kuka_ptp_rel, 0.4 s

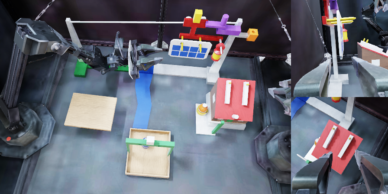R joints 21 -58 41 -46 92 70, 106 -319 291, 61 41 -68, 56 -83 0, 33. L joints 46 37 26 37 -88 -16, 278 4 161, 9 -94 33, -99 -10 -2, 30. Camera -230 25 838, 44 2 -90, 9 -100 2

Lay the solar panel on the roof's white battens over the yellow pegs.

R: GRIP(34.6)
L: PTP_REL {A1 -2.34, A2 -1.11, A3 -3.91, A4 -1.21, A5 7.67, A6 -4.47}
L: GRIP(28.9)
